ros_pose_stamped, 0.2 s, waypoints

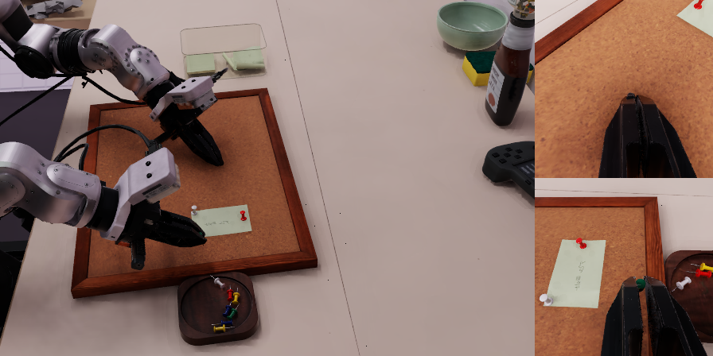R 344 -218 55, 83 11 -55, 12 -99 -2, 6. L 368 -32 23, 60 -53 -59, -67 -74 -1, 0. Camera 396 -746 592, 5 76 -65, 100 -8 -1
right_pose: {position: {x: 0.3443, y: -0.2183, z: 0.0554}, orientation: {x: -0.878, y: -0.049, z: -0.476, w: 0.035}}
right_gripper: {position: 0.0060}
left_pose: {position: {x: 0.3676, y: -0.0321, z: 0.0226}, orientation: {x: 0.832, y: -0.321, z: 0.423, w: 0.158}}
left_gripper: {position: 0.0000}

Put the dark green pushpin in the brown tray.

right_pose: {position: {x: 0.3505, y: -0.2576, z: 0.0576}, orientation: {x: -0.857, y: -0.028, z: -0.514, w: 0.019}}
right_gripper: {position: 0.0000}
left_pose: {position: {x: 0.3638, y: -0.0302, z: 0.0151}, orientation: {x: 0.839, y: -0.323, z: 0.410, w: 0.155}}
